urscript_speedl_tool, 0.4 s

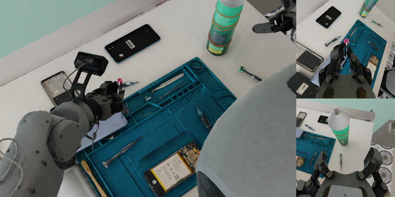R 293 660 603, -62 59 52, 65 0 76, 121. L -71 739 420, 46 57 69, 89 -26 -38, 7. Camera 858, 0 88 48, 100 0 0

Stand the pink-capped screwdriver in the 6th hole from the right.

speedl(in_tool([0.000, 0.000, 0.000, 0.00, 0.00, 0.00]), a=5) # right
rq_move(0) # right
speedl(in_tool([0.062, 0.026, 0.080, -0.19, 0.28, 0.22]), a=5) # left
rq_move(255) # left
